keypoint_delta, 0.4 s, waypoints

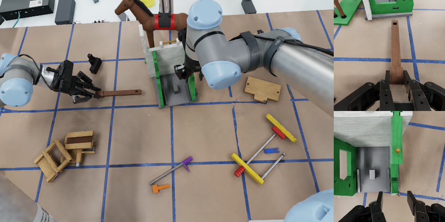R 61 658 417, -2 100 9, 98 0 18, 47. L -321 751 418, 70 71 4, 6 0 -100, 26. Camera 791, -5 91 40, 100 5 0

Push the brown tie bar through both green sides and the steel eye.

R500532502517500503481500496 L500500500498500526501500474
